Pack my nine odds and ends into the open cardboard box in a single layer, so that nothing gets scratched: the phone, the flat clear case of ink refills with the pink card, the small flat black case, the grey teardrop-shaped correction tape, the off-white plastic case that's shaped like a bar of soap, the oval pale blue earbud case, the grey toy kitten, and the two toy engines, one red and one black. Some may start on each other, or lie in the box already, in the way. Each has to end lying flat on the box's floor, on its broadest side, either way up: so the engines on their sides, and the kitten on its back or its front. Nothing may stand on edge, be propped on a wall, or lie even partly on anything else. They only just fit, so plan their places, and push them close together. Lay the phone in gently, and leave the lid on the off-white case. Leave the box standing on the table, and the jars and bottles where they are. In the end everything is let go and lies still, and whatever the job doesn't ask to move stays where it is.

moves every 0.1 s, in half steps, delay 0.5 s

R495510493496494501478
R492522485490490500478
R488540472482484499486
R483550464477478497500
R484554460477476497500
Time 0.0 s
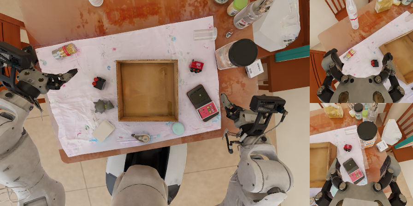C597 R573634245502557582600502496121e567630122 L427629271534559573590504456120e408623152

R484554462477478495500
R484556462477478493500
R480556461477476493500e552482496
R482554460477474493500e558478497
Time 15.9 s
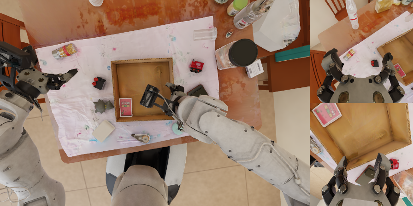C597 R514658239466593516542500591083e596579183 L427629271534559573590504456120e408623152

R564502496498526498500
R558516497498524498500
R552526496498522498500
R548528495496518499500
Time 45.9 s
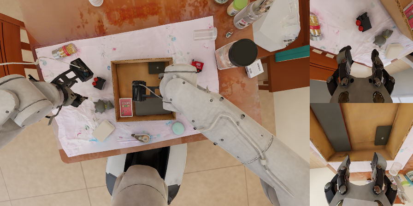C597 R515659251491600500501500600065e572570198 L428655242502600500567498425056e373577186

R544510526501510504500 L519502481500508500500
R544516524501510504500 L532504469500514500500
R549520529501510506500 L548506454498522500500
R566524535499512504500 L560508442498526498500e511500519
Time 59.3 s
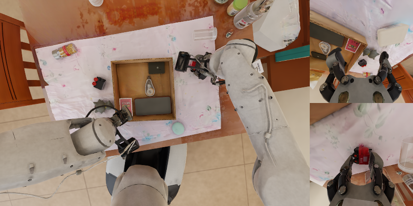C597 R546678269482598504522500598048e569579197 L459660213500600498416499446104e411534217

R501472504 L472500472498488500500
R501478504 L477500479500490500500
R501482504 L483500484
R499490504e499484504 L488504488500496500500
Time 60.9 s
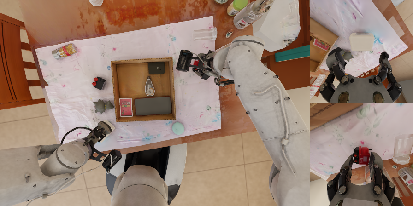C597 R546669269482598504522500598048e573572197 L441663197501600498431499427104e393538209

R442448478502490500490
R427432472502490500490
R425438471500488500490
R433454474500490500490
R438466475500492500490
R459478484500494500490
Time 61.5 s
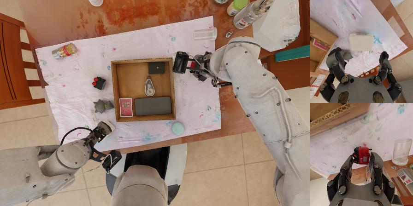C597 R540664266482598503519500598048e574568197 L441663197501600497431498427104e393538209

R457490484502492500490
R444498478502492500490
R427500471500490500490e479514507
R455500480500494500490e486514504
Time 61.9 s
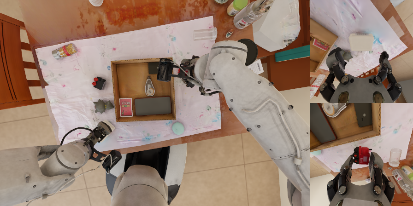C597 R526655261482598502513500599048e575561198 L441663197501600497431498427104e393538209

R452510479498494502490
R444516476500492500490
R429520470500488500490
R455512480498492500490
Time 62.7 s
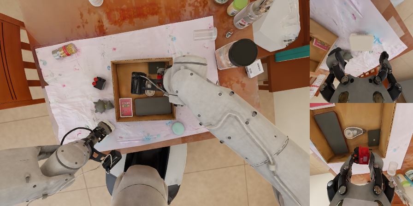C597 R505655253482598501502499600048e568562200 L441663197501600497431499427104e393538209

R463518481498496500490
R459518484500496500490
R446528476500492500490
R450532477500494500490
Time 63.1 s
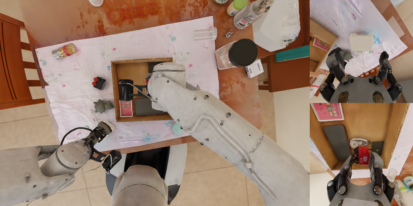C597 R495659249482598500497499600048e562565201 L441663197501600497431499427104e393538209

R467524485
R485522492
R494526499500498500490
R495528497
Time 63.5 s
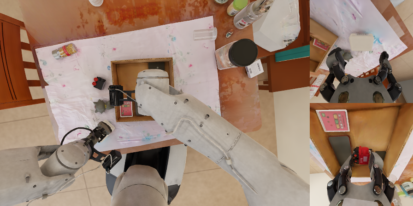C597 R487663245482598499493499600048e556569201 L441663197501600497431499427104e393538209

R499526496e495528495
R500526498e497528494
R499524496
R500520498
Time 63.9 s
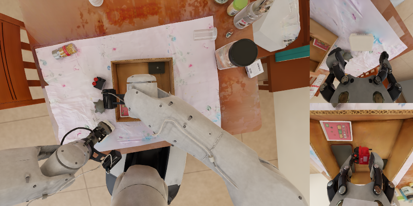C597 R483667243482598499491499600048e552573200 L441663197501600497431499427104e393538209

R498512498
R503506495
R507504491
R511506490
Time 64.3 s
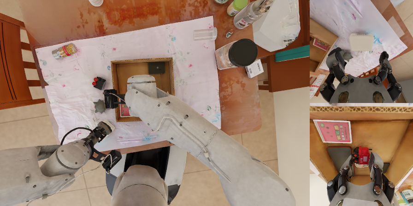C597 R483672243482598499491499600048e550576200 L441663197501600497431499427104e393538209

R510504497
R506504499
R502504502
R502504502
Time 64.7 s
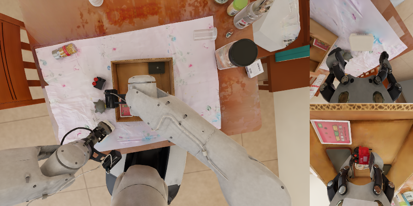C597 R483673242482598499491500600048e550578199 L441663197501600497431499427104e393538209

R502504500
hold
hold
hold
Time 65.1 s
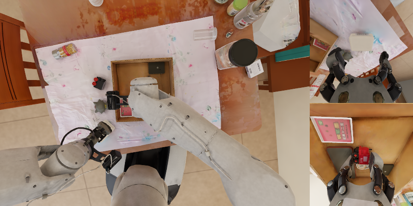C597 R484674241482598499491500600048e552578199 L441663197501600497431499427104e393538209

hold
R500502500500500500514
R500502500500500500506
hold
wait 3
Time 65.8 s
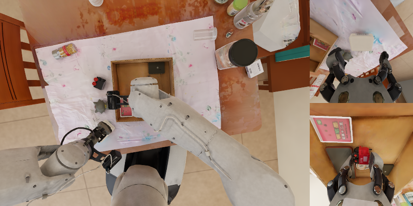C597 R484674242482598499491500600048e552578199 L441663197501600497431499427104e393538209

hold
R500486500 L500528500
R500474500 L500556500
R504458499500502500500 L498564498
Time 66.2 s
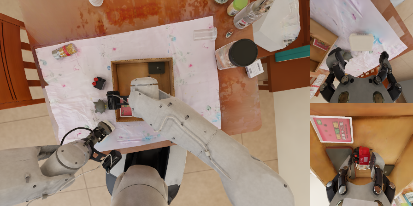C597 R484675241482598499491500600054e552577200 L441663197501600497431499427104e394539210

R508448499 L499560496
R531454491500510500500 L500540498
R554462482500518500500 L499524496
R565470476500520500500 L500514500
R563474474500520500500e582494484 L500510500
R567480474500520500500e582500478 L500508502
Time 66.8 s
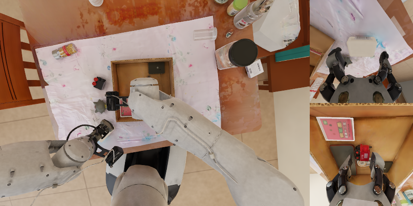C597 R485668241482598498492500600054e557574200 L441674197501600498432499427104e397545213

R567484472500522502500 L502508500
R566486470500522500500 L502506500500502500460
R567484472500522500500 L502502500500502500460
R569486472500520500500 L500500502500502500460e493504497
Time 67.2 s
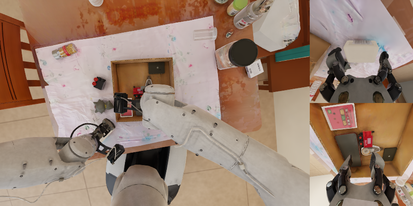C597 R496662237482598501506500600054e570570198 L441677197500600498432499427104e399549215

R573490471498522500500 L500500502500502500460e493504497
R571492471498522500500e566504454 L500502502500500500460
R571494471500522500500e563508450 L500502502
R566496470500522500500 L500500500
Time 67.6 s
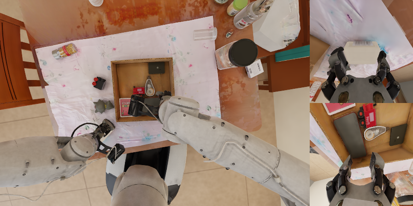C597 R508660232482598504520499598054e583569194 L441678197501600498431499427093e399550215

R568496468498522500500
R570496469500522500500
R571496471500524500500 L500492500
R569496472500522500500 L500484500
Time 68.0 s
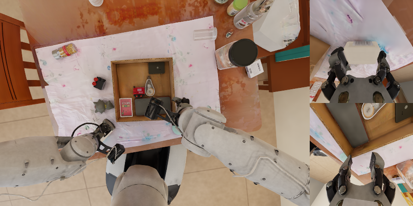C597 R524658227483598507538499593054e597568184 L441678197501600497431499428093e398551215

R569494472500522500500 L500478500
R569494472500522500500e542506429 L498470498
R569496474500524500500e537508426 L496462499
R568498470500524500500 L498456500
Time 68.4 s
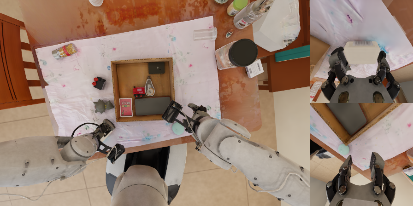C597 R538657221484598510552500585054e608568173 L441678197501600497431499428093e398550215

R566496470500522500500 L498456500
R559496473498520500500 L500462500
R548496481500516500500 L498470500
R538498486500512500500 L498476500e479488483
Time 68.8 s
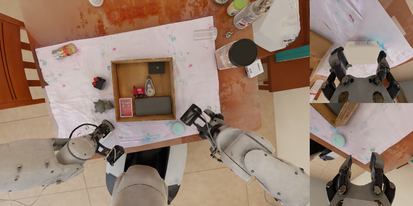C597 R552657215486598512565500576054e616568160 L442672197501600497430499428093e396546213

R530498487500510500500 L498480498e480494485
R523498491500508500500 L502488498
R519498491500506500500 L502494500
R515498494500506500500
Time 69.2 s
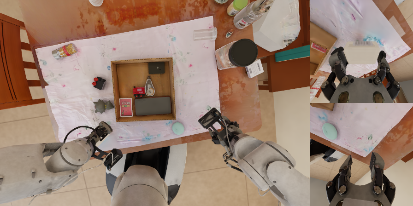C597 R564656210488598514575500566054e621567148 L442665197501600498430499428093e393541210

R514496496
R512496496502504500500
R513498494500504500500
R513498494500504500500
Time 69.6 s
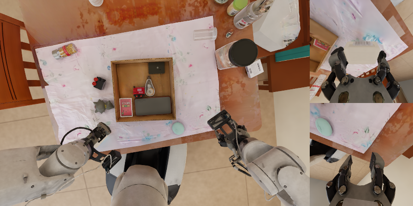C597 R569656208489598514579500561054e622567143 L441663197501600498431499428093e391539208

R508498497
hold
hold
hold
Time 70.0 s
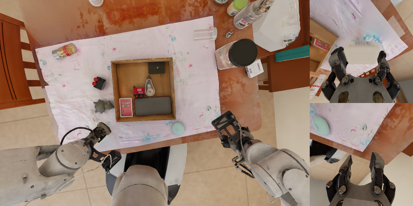C597 R572656207490598515581500559054e622567140 L441662197501600497431499428093e391539208

hold
hold
hold
L509480505500496500490
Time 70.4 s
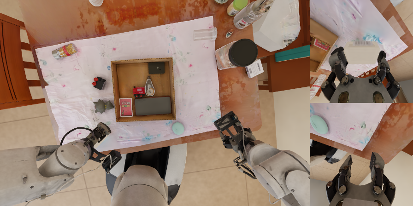C597 R573656207490598515581500558054e623567139 L441662197501600497431499428093e391538208

L516460512500494500490
L537464531502488500490
L553480545502484500490
L561490554502484500490
L540496537502488500490e523510519
L542498536502488500490e523514517
L550500537500482500490
L562498551502482498490
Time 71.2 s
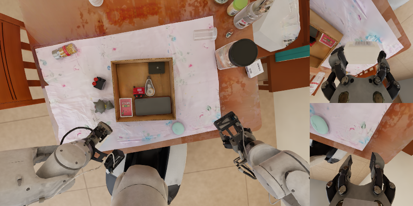C597 R573656207490598515581500558054e623566139 L448656201500600497438498422093e393536208

L542500534502488500490
L542498536502488500490
L550498539500484500490
L560498552502480500490
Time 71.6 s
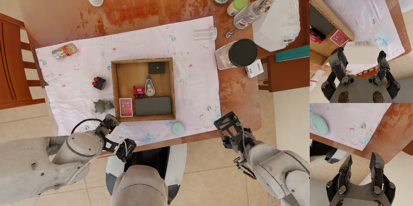C597 R573656207490598515581500558054e623566139 L457655209500600497447498415093e399538213

L542500536502486500490e524520513
L542500534502488500490e522522513
L550500539500482500490
L562498549500480498490
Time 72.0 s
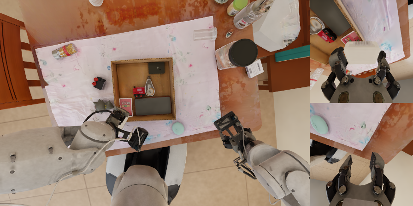C597 R573656207490598515581500558054e623566139 L466655216501600497457498410093e406539217

L543500534500488500490
L542500534502488500490
L550500539500482500490
L560498550502480500490
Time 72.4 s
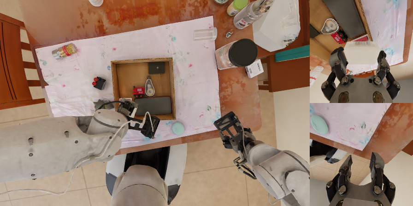C597 R573656207490598515581500558053e623566139 L476654223501600497468498405093e413542219

L543498534502486500490e529524508
L543498534500486500490e527528506
L552500539500482500490
L562498547502480498490
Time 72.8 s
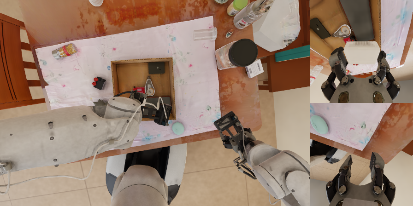C597 R573656207490598515581500558053e623566139 L484654229501600497477498403093e420544221

L543500532500488498490
L537500531500488500490
L541500532500486500490
L545514534502486500490
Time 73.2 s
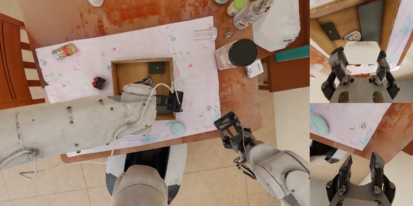C597 R573656207490598515581500558053e623566139 L495653238501600498490498400093e428549223

L539528531502486500490
L522552515500492500490e530554496
L507562505e518556495
L499548494
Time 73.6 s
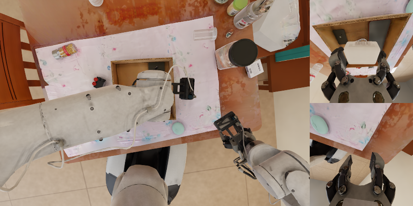C597 R573656207490598515581500558053e623566139 L504653245502600498500498400093e437553223

L503538495
L502538500
L500540498
L498534500
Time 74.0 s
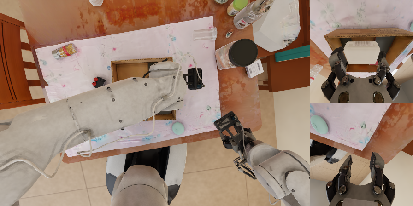C597 R573656207490598515581500558053e623566139 L508661249502600499506499400093e443559222

L500524500
L500520498
L500518498
L498518500
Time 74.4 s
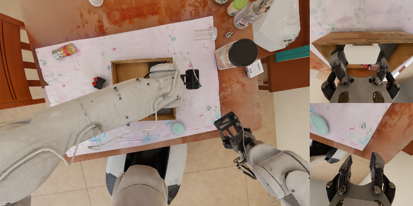C597 R573656207490598515581500558053e623566139 L509667249503600499506498400093e445564222

L500516500
L500516500
L500516498
L500510500
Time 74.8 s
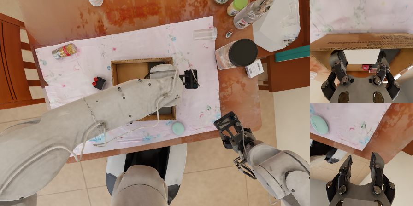C597 R573656207490598515581500558053e623566139 L509672249503600498506498400093e446568221

L502506500
hold
hold
hold
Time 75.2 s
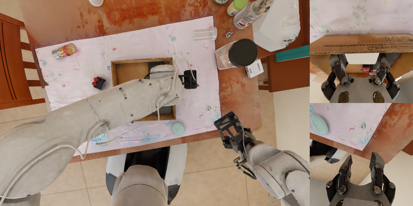C597 R573656207490598515581500558053e623566139 L509674249503600498506498400093e447569221

hold
hold
hold
hold
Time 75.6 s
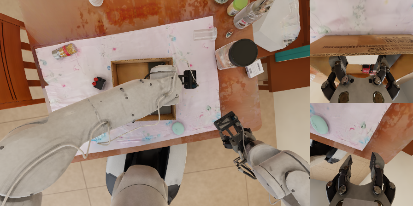C597 R573656207490598515581500558053e623566139 L509675249503600499506498400093e447570220

L498500500500500500514
L498500500500500500506
hold
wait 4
L500488500
